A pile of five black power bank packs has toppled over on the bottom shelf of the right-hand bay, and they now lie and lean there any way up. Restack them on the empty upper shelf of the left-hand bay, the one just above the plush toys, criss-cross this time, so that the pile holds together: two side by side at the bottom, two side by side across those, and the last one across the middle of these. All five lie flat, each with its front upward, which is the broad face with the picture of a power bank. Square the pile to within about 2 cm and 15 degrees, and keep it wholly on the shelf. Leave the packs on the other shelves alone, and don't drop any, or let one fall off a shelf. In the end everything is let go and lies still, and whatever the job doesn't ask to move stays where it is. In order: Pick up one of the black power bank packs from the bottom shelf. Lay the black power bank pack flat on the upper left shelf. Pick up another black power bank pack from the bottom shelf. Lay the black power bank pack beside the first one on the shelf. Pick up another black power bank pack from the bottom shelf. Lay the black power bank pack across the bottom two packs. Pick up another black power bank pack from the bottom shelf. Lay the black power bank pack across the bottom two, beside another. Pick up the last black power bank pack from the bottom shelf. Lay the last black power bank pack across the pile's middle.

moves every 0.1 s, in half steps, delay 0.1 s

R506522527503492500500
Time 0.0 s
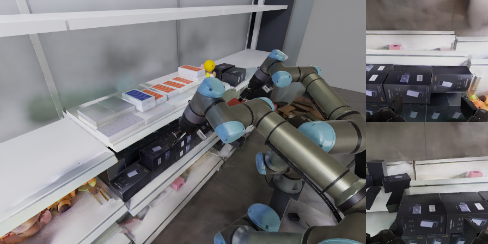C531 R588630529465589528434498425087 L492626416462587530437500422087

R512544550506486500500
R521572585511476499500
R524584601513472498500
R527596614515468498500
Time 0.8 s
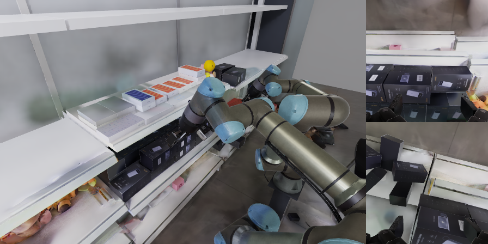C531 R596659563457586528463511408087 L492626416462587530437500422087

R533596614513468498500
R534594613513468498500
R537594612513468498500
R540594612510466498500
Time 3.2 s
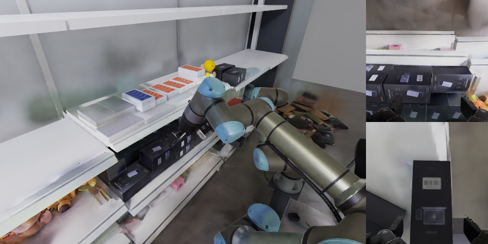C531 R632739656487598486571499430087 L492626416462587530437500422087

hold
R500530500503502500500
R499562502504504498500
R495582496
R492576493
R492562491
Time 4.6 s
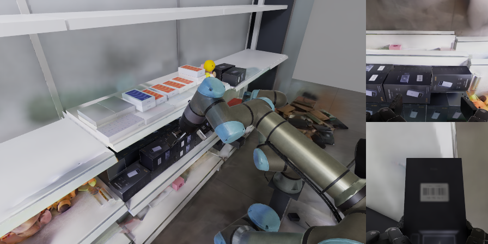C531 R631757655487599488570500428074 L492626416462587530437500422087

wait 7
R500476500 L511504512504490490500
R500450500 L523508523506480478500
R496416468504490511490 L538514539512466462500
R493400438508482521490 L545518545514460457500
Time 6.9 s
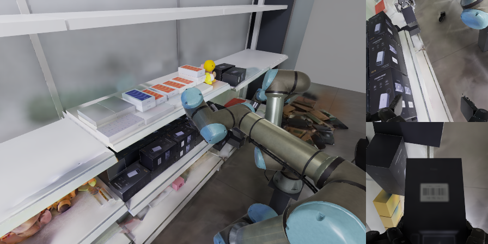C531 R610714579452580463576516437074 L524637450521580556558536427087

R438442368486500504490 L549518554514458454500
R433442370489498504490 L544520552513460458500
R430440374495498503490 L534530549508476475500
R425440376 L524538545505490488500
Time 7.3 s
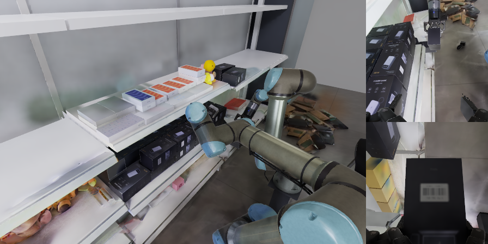C531 R599705558451576457576513436074 L531640458525569568580524445087

R421438380500498503490 L510528528
R420438382 L504512511
R417436385504496501490
R416436386507496498490
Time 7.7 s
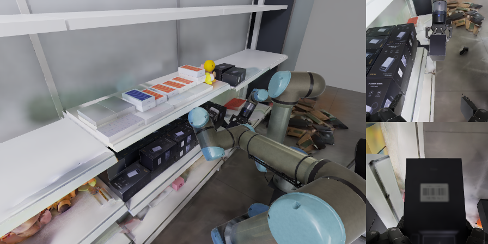C531 R583693532451575456577514437074 L533644463526568569582523447087

R412434388510496498490
R411436390511496499490
R409434391514496499490
R410434394514494499490
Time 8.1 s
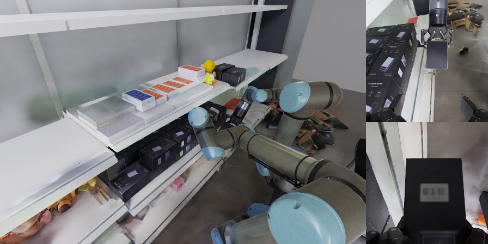C531 R566681512453579460579517440074 L533644463526568569582523447087

R408434398515494498490
R409436401515494498490
R421442417515496498490
R433450431513496498490
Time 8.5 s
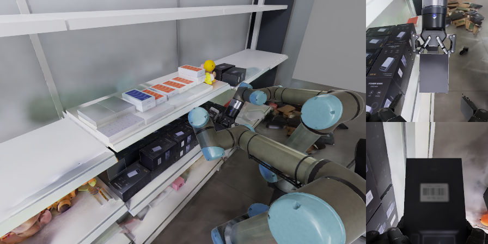C531 R552671495455582465581520445074 L533644463526568569582523447087

R455466455510498498490
R465474467507498498490
R485488487
R494492495
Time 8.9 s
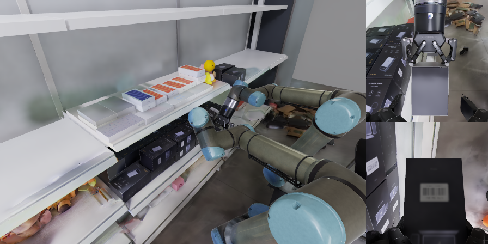C531 R543665486457585469582522447074 L533644463526568569582523447087

hold
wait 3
L506526521497498500500
L508550542
L515564556499498502500
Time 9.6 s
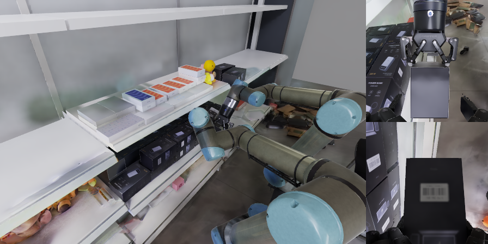C531 R543665486457585469582522447074 L534648466525568569582522448087

L516560554
L517546547
L514536539
L507516519500500500460
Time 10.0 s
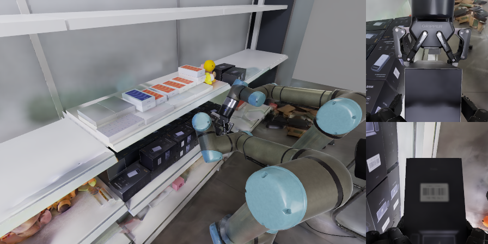C531 R543665486457585469582522447074 L536657474524568569582523448087

L503506505500500500460
L500500497500500500460
L498500499500500500460
L500500500500500500460
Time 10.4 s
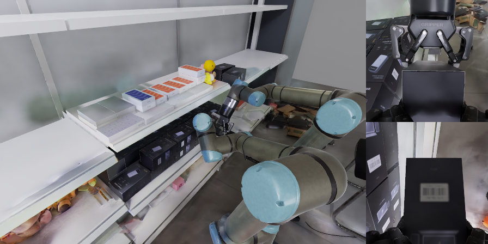C531 R543665486457585470582522447075 L537658475524568569582523448069

L500500500500500500460
L500500500500500500460
hold
R498500499500500500514
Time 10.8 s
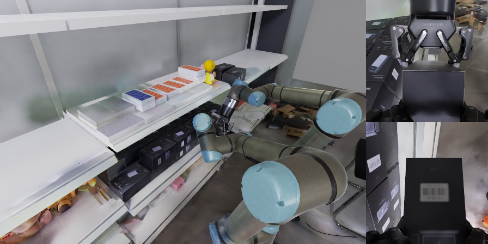C531 R543665486457585470582522447075 L537658475524568569582523448069

R500500500500500500514
R500500500500500500514
R500500500500500500511
hold
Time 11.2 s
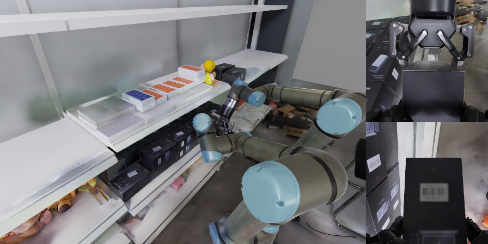C531 R543665486457585470582522447088 L537658475524568569582523448069

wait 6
R513472509 L492480479
R527446518 L483458456499502502490
R547454552496508502500 L464434426494518516490
R557486577493514502500 L453430411488532529490
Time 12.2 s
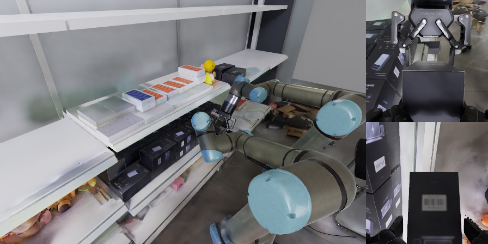C531 R546659489457585470582522447088 L535654470525569568581523447069

R557542598489524504500 L442426399486544541490
R549576599489526504500 L442426396484546542490
R546600602489528506500 L438424395483548544490
R548598603492526506500 L436424394483550544490
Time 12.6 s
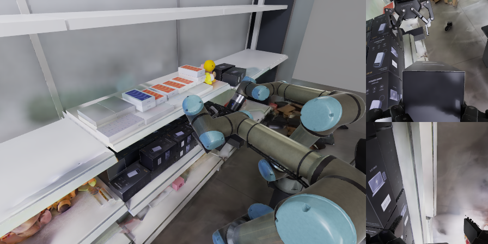C531 R557669508450582471571520433088 L524639449522583552553535422069

R556592605495522509500 L435424392482550545490
R562588605498518511500 L433424391482550545490
R569580606502512515500 L429424390481548542490
R572576606504510517500 L426424390481548539490
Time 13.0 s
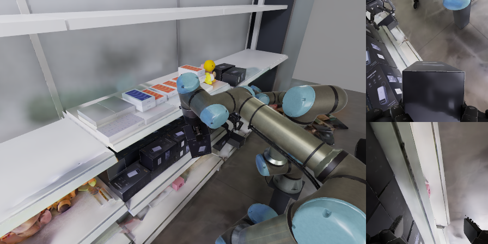C531 R568685528441577477561524424088 L511625429511593536514534407069

R576570607508506518500 L422424392483546538490
R579568607510506519500 L418426393481544537490
R578564608511502518500 L414426395482542532490
R575564611511502515500 L413428397481540531490
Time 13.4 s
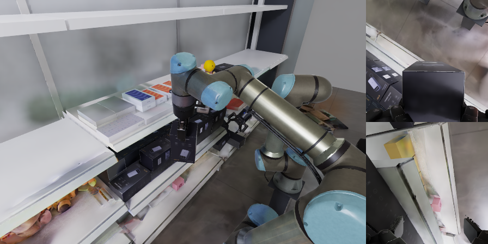C531 R580696545432572483555534424088 L498613412499597525484524404069

R566562619509500505500 L410428397483538528490
R559562624506500500500 L408430398482536527490
R545560630502496489500 L404430400483532522490
R535562632502496483500 L402430403483530520490
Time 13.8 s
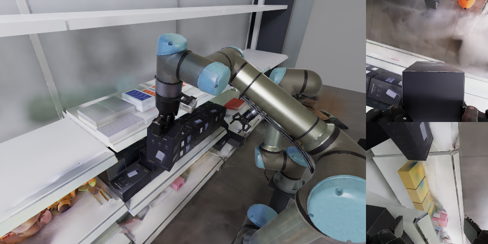C531 R592708568430570486554539426088 L481599393486598516458509410069

R517560635499494470500 L396434406484530521490
R506558636495492463500 L392438411483532522490
R496556638493490454500 L381446417482536530490
R492556637490490451500 L373450423481540534490
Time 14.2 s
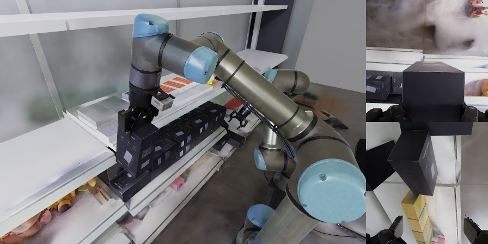C531 R595720597449584482565524428088 L459586374473596509438490422069

R488554623491492452500 L367464436483546541490
R489550613492494458500 L366472446483548544490
R487550566495496472500 L369486465484548545490
R488552529496498486500 L372496476484548545490
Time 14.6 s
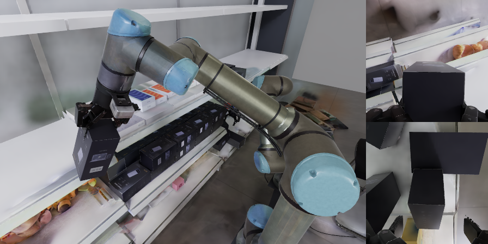C531 R593728616472593477572504430088 L437581365453588510426466442069

R493536499 L376508490486548546490
R497516500 L379514495486550546490
L386520506486550546490
L389524511487550545490
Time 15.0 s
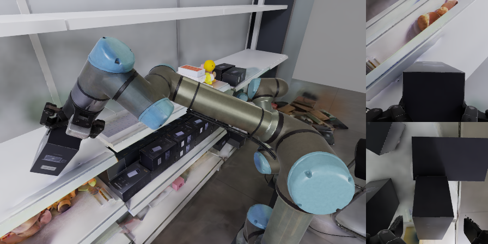C531 R592733617475594475572501431088 L414582363433572521426440471069

L390528516489548546490
L388528516489548546490
L390530516486548546490
L390530516484550545490
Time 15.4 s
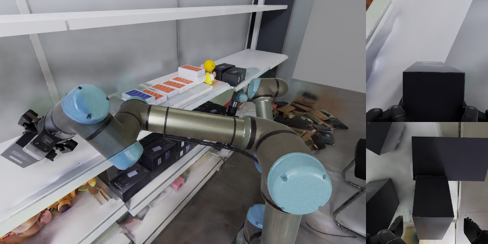C531 R592733617476594475572500431088 L391587366424550541445416501069

L399528515486546543490
L406530513487542539490
L440538508490526526490
L465546504495514514490
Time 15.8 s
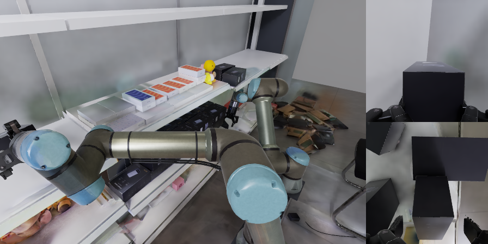C531 R592733617476594475572500431088 L374593369427535558471406520069

L490530502499504504490
L494516500
L500500497
L500500497
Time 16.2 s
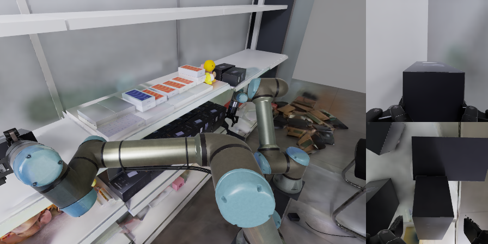C531 R592733617476594475572500431088 L373597369427534559473406521069

hold
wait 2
R492530491501500498500 L496512502
R484560478503500497500 L493524505
R480576474 L492532506
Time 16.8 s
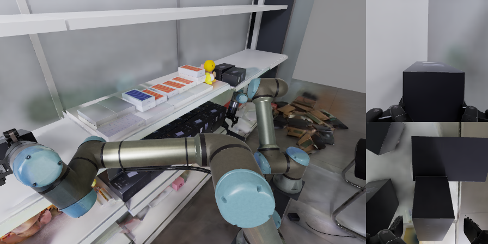C531 R591738616476594476572500431088 L373599369427534559473406521069

R482570479 L491534508503502500490
R486556485 L493522505503502500518
R488546487 L497510503501500498518
R492524493500500500460 L500504500498498499518
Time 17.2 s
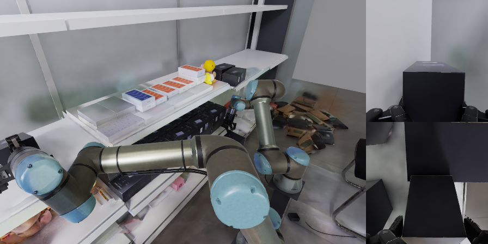C531 R588748613477594476572500431088 L371603370427533560473406520071

R495510496500500500460 L500502500498500499515
R498500499500500500460 L503496500
R498500499500500500460 L503496500
R498500499500500500460
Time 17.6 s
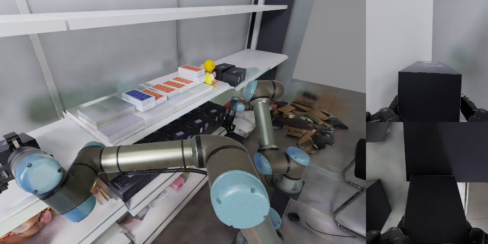C531 R588750613477594476572500431073 L371603370428534560473406521087

R498500499500500500460
hold
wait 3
L505512497498500499500
L511524494497500497500
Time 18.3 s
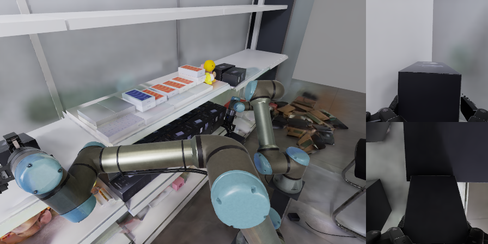C531 R588750613477594476572500431072 L372603370428534560472406521087

L514532491495498493500
L513530488495498493500
L513532488494500495500
L513532488495500496500
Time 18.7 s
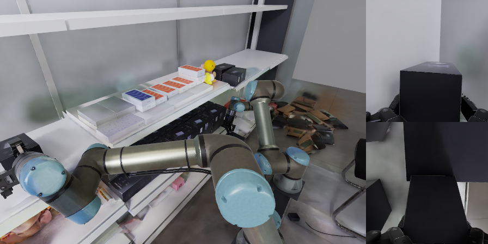C531 R588750612477594476572500431072 L374608368428538558469408523087

L520522483
L525510477
L530500475
L530498475
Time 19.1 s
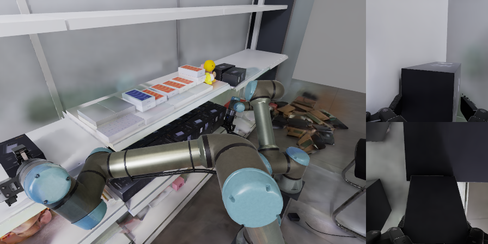C531 R588750612477594476572500431072 L378612365429540558468409524087

L519500485
L509500492
L500502500
hold
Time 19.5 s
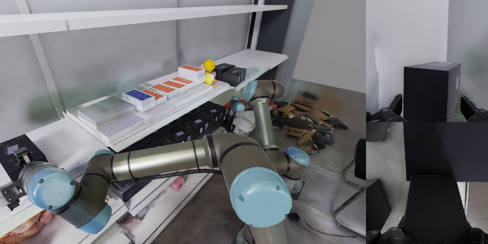C531 R588750612477594476572500431072 L381612363429540558468408524087

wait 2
R500476500 L527492487499502502500
R500450500 L553482472497504503500
R524430470493494508490 L601478501488522514500
R546428442487488515490 L624482540479540524500
R573438407479482524490 L642488572474552533500
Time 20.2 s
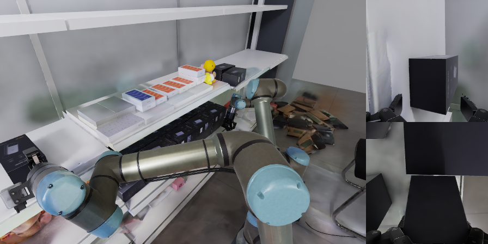C531 R591740607474592471575500433072 L396609363434539564479408534087

R581448396475480526490 L641490576474552533500
R580454381473478527490 L640498580475552534500
R570452375473478527490 L639502582477552536500
R540444367478482528490 L636512582480552538500
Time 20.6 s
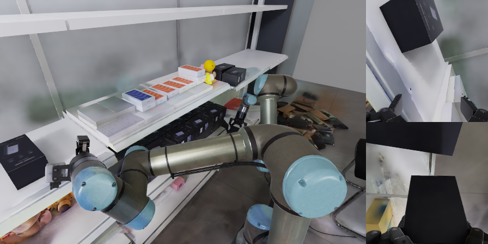C531 R604732589465582455582503442072 L419608376447538576508413549087

R515438364478486528490 L634518583481552539500
R480434368480490525490 L633528585483552541500
R462434373483492522490 L632534584486552541500
R440432381487496518490 L629542584489552543500
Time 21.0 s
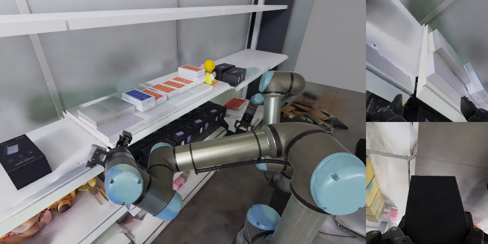C531 R605721564457568441586509449072 L444612391465536586546426550087

R430432383488498516490 L629546584490552545500
R425432386487500515490 L626552584490552545500
R426430387485502514490 L626554584491552543500
R428426388482502511490 L624556583493554542500
